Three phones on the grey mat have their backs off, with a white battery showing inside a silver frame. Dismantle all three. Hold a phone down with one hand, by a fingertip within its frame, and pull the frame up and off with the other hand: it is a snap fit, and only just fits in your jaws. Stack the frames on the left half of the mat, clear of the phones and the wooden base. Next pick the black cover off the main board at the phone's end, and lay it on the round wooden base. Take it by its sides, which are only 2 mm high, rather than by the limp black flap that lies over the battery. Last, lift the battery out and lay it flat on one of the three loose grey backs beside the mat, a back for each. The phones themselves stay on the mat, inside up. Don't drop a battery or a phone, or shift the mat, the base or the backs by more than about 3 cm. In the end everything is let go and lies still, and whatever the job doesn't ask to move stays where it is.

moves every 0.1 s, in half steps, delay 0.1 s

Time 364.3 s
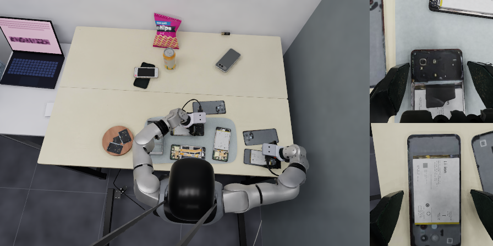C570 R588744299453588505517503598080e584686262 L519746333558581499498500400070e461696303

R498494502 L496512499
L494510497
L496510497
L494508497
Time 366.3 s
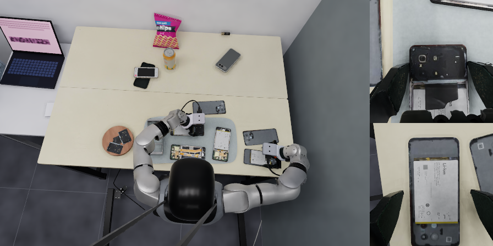C570 R588743299452588505517504598080e584685262 L518749334558582499498500400070e462698303

L503502496
L503502496
L503502496
L500502498500500500483
L500502498500500500483
L501502496498502500488
L501502496498502500488
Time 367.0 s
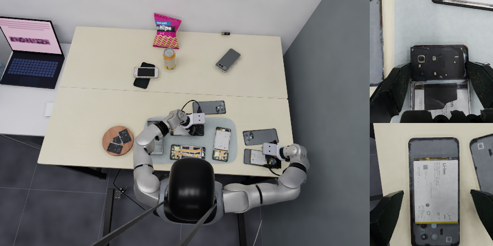C570 R588743299452588505517504598080e584685262 L518749334558582500499501400066e462698303

L501502496498500500488
hold
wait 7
R478500508502498502500 L494484497500498500490
R458500517501498506500 L489466496500494500490
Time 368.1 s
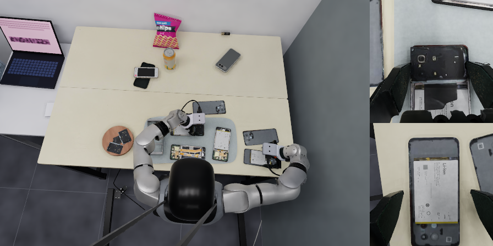C570 R588743299452588505517503598080e584685262 L518749334557582500499500400066e461697303

R443500522501496508500 L467458494498478498490
R443502522499496506500 L448452505503462496490
R443500520499496504500 L440452503503456494490
R441502520499498506500 L441454499503456494490
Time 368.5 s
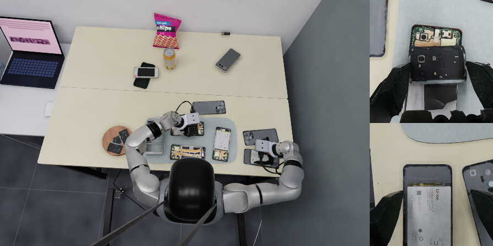C570 R577742304447585506515503599080e584684263 L508745332555583508517498401066e451696300

R441502520499498506500 L441454501505454495490
R441502522499496506500 L438452503505454495490
R439502523499496506500 L436456504505454495490
R441502522499496506500 L434460506505454495490
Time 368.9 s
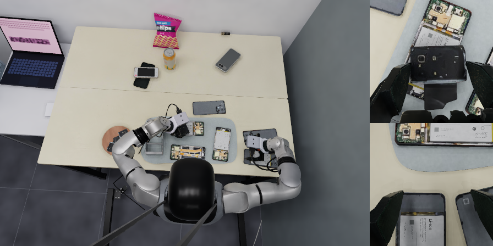C570 R567742308443582505514504599080e583684264 L495741331550584522543498410066e440696294

R441502522501496506500 L433466508507454495490
R439500521501496506500 L431470510507452495490e467514457
R439500523501496506500 L429474509507452497490e470514456
R439500523501496506500 L427474511509452498490
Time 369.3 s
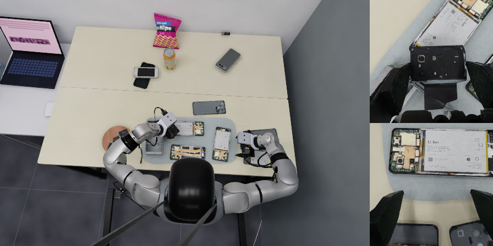C570 R558742311440580505513504599080e583686267 L484740330543584533564498423066e434697287

R441500524501496506500 L424472512508452499490
R441500524501496506500 L425476511509452498490
R441498524501496506500 L425478509509452498490
R441498524503496505500 L423478510509452498490
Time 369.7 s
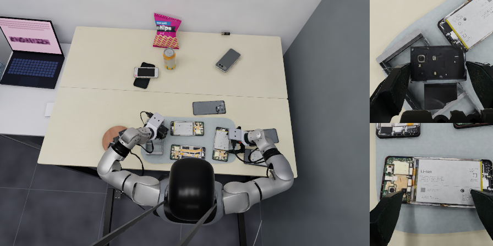C570 R546743316435576503511505599080e580689271 L469739330530584545585499447066e429698278

R440498526503496505500 L424476512509452498490
R438498525503494507500 L422476514508452499490
R440498526503494507500 L421478512508450499490
R444498526503496505500 L417478511508450499490e492502468
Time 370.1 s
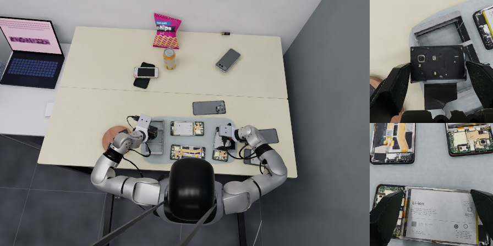C570 R536743320431573502509505599080e577692276 L457739329516584552596499471066e426697271

R444498528503498505500 L415480511508448499490e495508471
R444496528503498505500 L414480513508448501490
R444496528503496505500 L413488506506450503490
R442496528503496505500 L413492506506450501490
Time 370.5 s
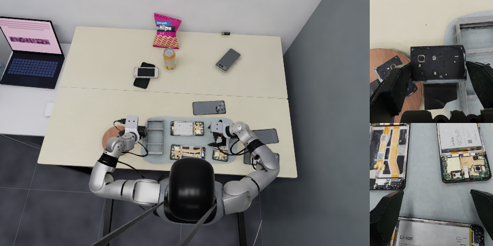C570 R527743324428570501507506600080e573696281 L445738329502584555600500495066e425698266

R440496528505496507500e462524528 L412496504506448501490
R442496528505498505500e461522525 L412498504506448501490
R443492532505498507500 L412502502506448501490e510526492
R445490533505496505500 L413502500504450503490e513530496
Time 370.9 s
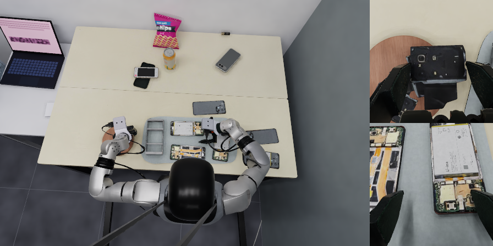C570 R515744328425566500506506600080e566700286 L430741329486583554596499527066e425700263

R459490523505496505500 L435500500503466505490
R468490520506496503500 L435496500502470509490
R464490518506496503500 L441502499503472507490
R460488519505496505500 L441502499503470505490
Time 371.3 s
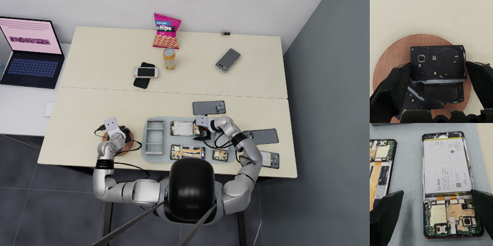C570 R509744331423564500505506600080e560701289 L421743328476584549590500544066e427704263

R471490515506496503500 L453496501503476505490e511518506
R473490513506496503500 L467498502503484505490e513520506
R473488511506494503500 L475500502503492507490
R472488511506494503500 L476500500501494506490
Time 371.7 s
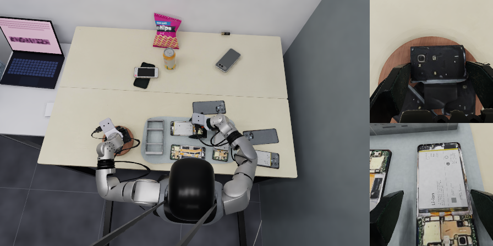C570 R505744333422563500505506600080e556702291 L417745329472583548586500552066e429707263

R476490510506496501500 L482500501503496505490
R476490510506496501500 L484502499501494504490
R474488509506494501500 L486502501501496504490
R474488509506494503500 L486502501501496504490
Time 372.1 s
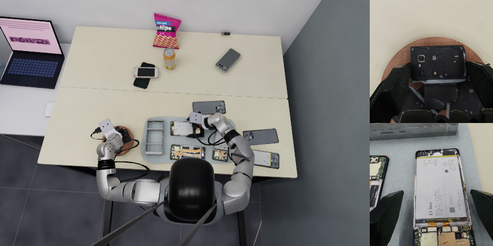C570 R502744335421562500505506600080e554702292 L416747329471583548585500553066e429708263

R482490507506496501500 L488500500e504506501
R485490503506496501500 L490494500501496504490e504506501
R489488502506496501500 L490494498
R489488502506496501500 L488494498
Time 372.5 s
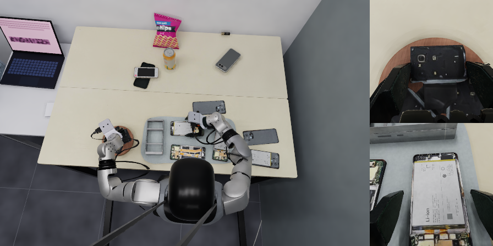C570 R501744335421561500505506600080e552702293 L416747329471583548585499553066e430709263

R487488502504494501500 L488494498
R487488502504496501500 L490494498
R491490502 L490494498
R494494501 L494496501
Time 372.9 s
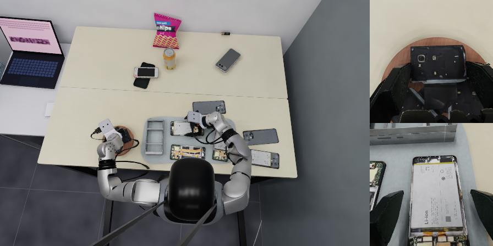C570 R500743335421561499503505600080e552701293 L415747329470583547585500553066e430709263

R498496502 L496496501
L498496502
hold
hold
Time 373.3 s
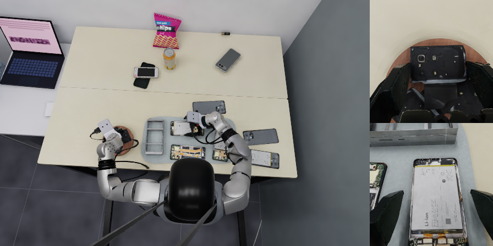C570 R500743335421561500503504600080e552701293 L415747329469582547584501554066e430709263

hold
hold
R498504498500500500494 L502500502502500500517
R496510497500500500494 L500500502502500500517
R496516497 L502494502500500500511
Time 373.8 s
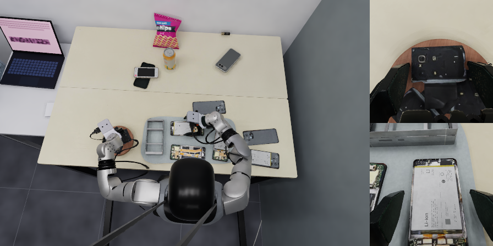C570 R500742335421561500503504600076e551702293 L414747329469582548584501554080e430708264

R499520496 L502488500
R505522497 L502486498
R505522497 L504486499
R503522496 L504484501
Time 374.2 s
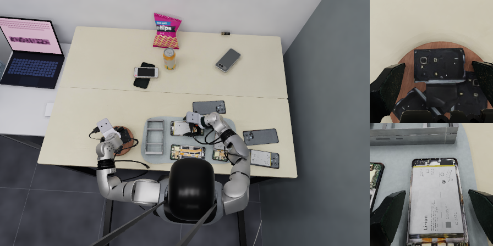C570 R499744336420561501503503600075e550702293 L414745329468582547584502554080e429708264

R503522494 L504486501
R503518494 L504490501e506506503
R505514495 L506496501e506508503
R503512494 L504498501
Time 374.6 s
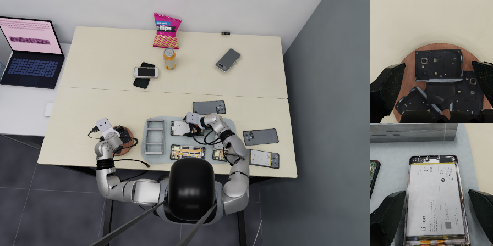C570 R499746336420561501503503600075e549703293 L415743329469582547584500554080e429708264

R503510492
R503510492
R503508492
R501506494
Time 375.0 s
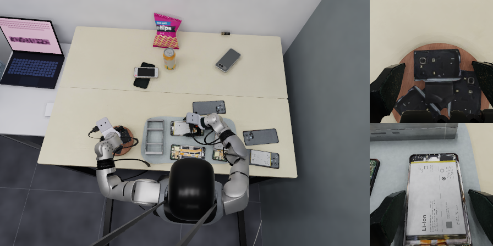C570 R499747335421561501503503600075e549703293 L415743329469582547584501554080e430708264

R501504496
hold
hold
hold
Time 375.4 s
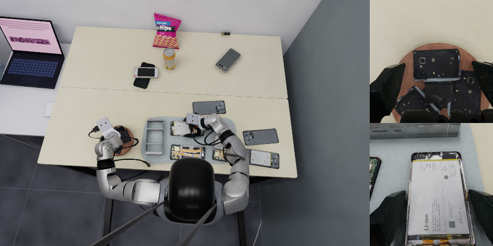C570 R499747335421561500503504600075e549703293 L415743329469582547584501554080e430708264

hold
R502500500500500500475
R502500500500500500475
R500500500500500500486
R500500500500500500488
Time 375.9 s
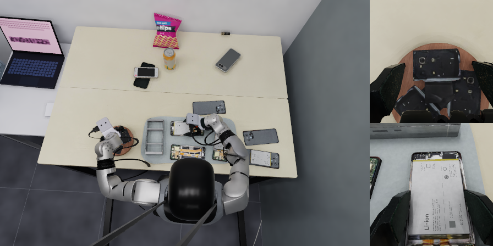C570 R500747335421561500503504600063e550703293 L415743329469582547584501554080e430708264

R500500500500500500488
R500500500500500500488
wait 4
R502484502 L500498500
R503468505500502500490 L500496498
R519466520500518500490 L500496498
R528468538502534502490 L502494498
R538476550503544505490 L504492501
